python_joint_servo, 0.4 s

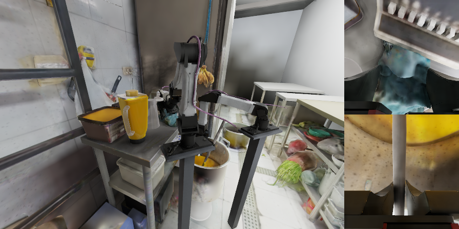R joints 35 171 80 -15 17 -67, 266 -144 292, -3 -39 -92, 96 23 -13, 20. L joints -9 88 34 5 -18 -20, 340 219 610, 67 21 -71, 31 -95 1, 86. Camera -411 456 929, 88 -32 -36, -34 -94 0
right.servo_j([0.614, 2.983, 1.402, -0.253, 0.302, -1.178])
right.gripper.move(0.020)
left.servo_j([-0.163, 1.539, 0.597, 0.092, -0.320, -0.351])
left.gripper.move(0.086)

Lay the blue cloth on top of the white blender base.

right.gripper.move(0.000)
left.servo_j([-0.150, 1.546, 0.585, 0.094, -0.306, -0.333])
left.gripper.move(0.080)
